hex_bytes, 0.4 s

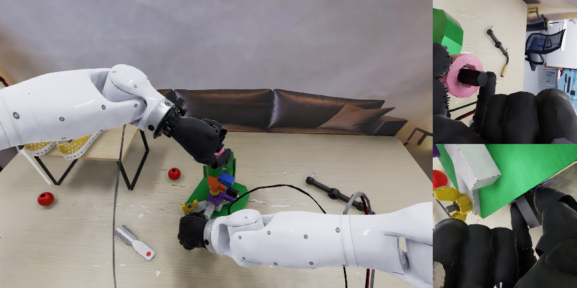R -54 669 319, 15 94 31, 88 1 -47, 16, tips -38 -136 193, -18 -152 191, -42 -128 96, -29 -131 86, -8 -124 83. L -1 399 414, 33 79 52, 86 -2 -51, 43, tips -25 123 204, -15 174 190, -28 134 93, -16 135 89, 2 128 78. Camera 686, -1 69 73, 100 1 0

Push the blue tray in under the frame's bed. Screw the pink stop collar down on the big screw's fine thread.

800800800800800800CD08008008008008008008008008008008008008008008007F77F480987D7F576EFFF800800800800800800800800800800800800800800800
